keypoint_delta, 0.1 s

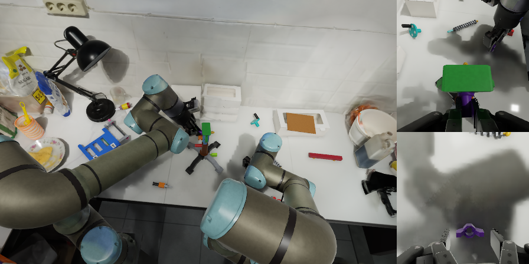R 268 1009 431, 0 100 0, 66 0 -75, 59. L 10 819 551, 49 87 -1, 3 -3 -100, 15. Camera 1053, 1 83 56, 100 -2 0

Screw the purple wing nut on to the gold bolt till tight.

R500511500503501497497501503 L500500500500500515501500485
